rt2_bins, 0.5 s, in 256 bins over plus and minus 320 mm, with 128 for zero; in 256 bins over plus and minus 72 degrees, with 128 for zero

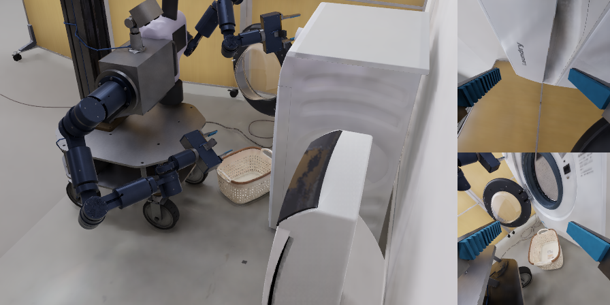R 382 -76 452, 34 93 -15, 76 -37 -53, 92. L 542 437 769, 80 59 13, 13 4 -99, 92. Camera 917 -1474 1426, -28 78 -56, 94 34 0

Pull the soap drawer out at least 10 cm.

0 128 128 128 128 128 128 2 128 131 132 133 128 130 2
